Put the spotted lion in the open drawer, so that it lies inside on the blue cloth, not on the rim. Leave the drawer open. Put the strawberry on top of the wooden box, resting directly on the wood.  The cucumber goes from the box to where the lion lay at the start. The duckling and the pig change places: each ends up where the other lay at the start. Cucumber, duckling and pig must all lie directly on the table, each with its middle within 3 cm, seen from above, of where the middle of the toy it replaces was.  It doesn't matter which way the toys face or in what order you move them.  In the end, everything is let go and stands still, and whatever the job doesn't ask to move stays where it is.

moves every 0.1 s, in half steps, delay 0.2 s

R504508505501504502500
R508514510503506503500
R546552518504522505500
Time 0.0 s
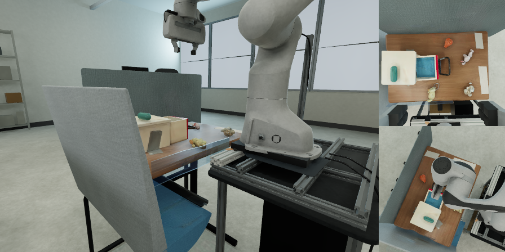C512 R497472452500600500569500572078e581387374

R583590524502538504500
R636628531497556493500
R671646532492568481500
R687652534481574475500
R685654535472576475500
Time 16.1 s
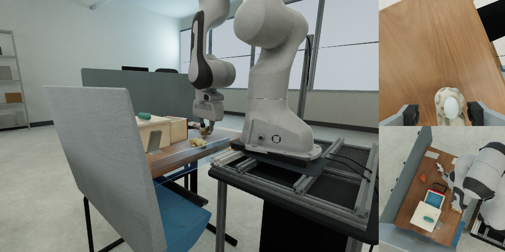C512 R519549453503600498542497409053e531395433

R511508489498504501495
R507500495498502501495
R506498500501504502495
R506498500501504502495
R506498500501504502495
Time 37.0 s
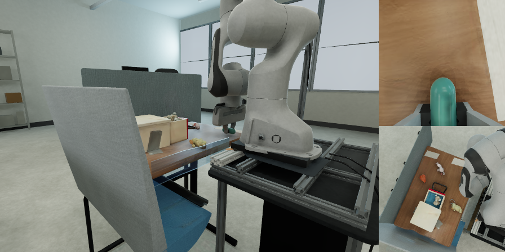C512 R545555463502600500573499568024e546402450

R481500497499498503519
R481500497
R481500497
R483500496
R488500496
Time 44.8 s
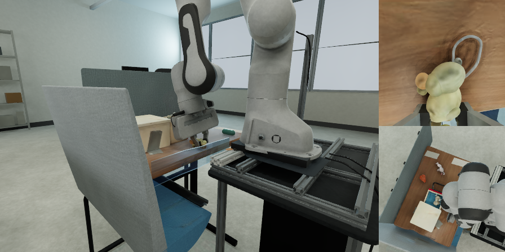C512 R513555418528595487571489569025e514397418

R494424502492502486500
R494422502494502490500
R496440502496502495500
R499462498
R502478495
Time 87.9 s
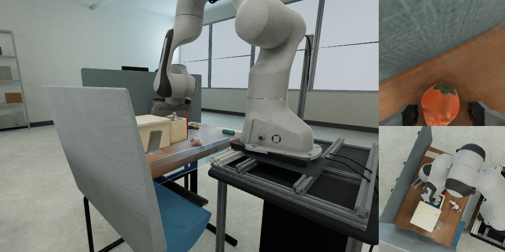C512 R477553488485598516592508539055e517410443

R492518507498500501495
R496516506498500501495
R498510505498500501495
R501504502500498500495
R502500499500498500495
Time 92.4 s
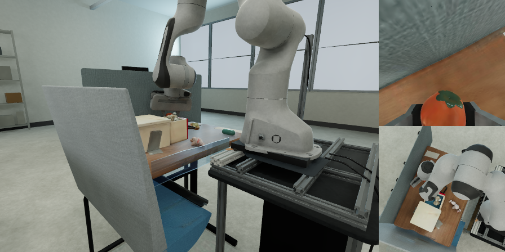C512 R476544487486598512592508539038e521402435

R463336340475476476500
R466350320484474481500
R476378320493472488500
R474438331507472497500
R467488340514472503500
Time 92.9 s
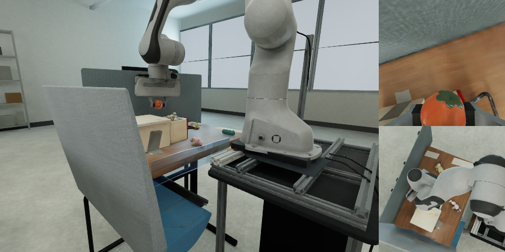C512 R465524462498600494586505551038e527390417

R467528356513476501500
R468552368513478501500
R481554411510484498500
R490552448508488499500
R498544486506494500500
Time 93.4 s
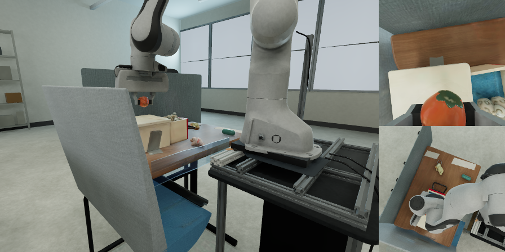C512 R457521431498600498576503565038e532386406

R502536506
R504528509504500500500
R504522509
R505518511504500498500
R505516511
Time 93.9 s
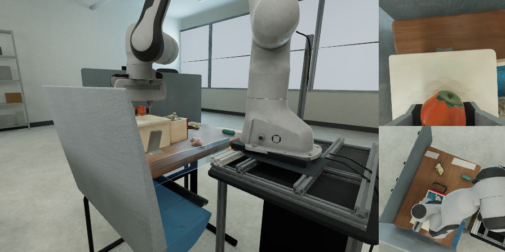C512 R457528426499600498574502567038e526388406

R503512512504500498532
R500508511504500498532
R500506511504500500520
R498506512
R498506512
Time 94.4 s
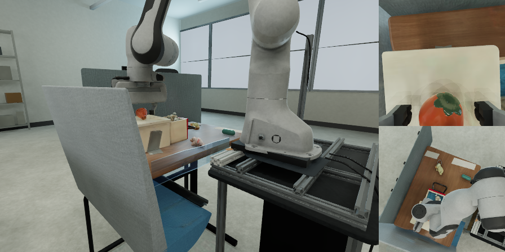C512 R458530425500600498574501567070e524389406

R498506512
R500504511
R499504507
R500502504
hold
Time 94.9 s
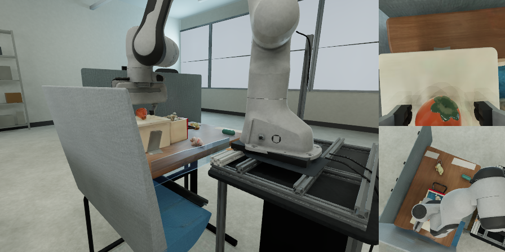C512 R458530427500600499574500567068e524389407

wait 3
R499486498
R499476498
R499438498
R504400498
R507362497
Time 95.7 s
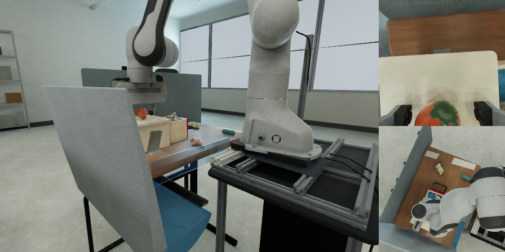C512 R457530427500600500574500567068e525389407

R510336494
R516352491500500500509
R519380488498500501509
R518430486498500501506
R518468486
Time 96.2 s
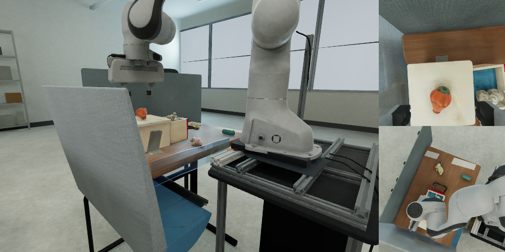C512 R455509429500600501574499567074e539383402

R518492486
R518502486
R516502487
R514500486
R512498487
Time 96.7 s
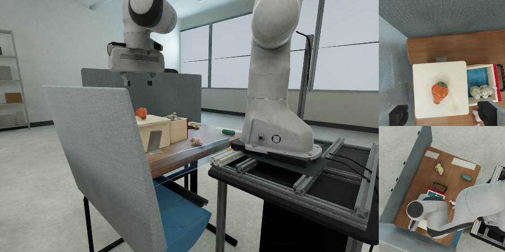C512 R456503429499600502574499567077e546382399

R509494490
R506492493
R505492496
R504492498
R502496499
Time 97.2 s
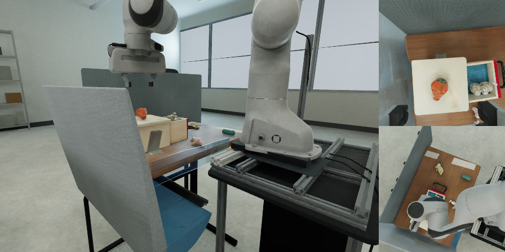C512 R457504427501600500574499567077e546382399

hold
hold
hold
hold
hold
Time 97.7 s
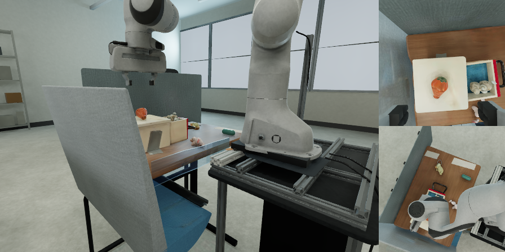C512 R458503427500600500574500567077e548382398

hold
hold
hold
hold
hold
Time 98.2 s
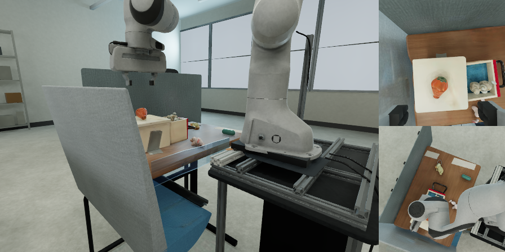C512 R458503427500600500574500567077e548382398

hold
hold
hold
hold
hold
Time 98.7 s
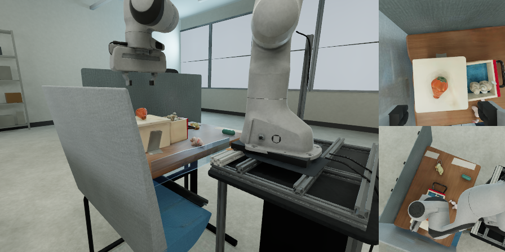C512 R458503427500600500574500567077e548382398

done
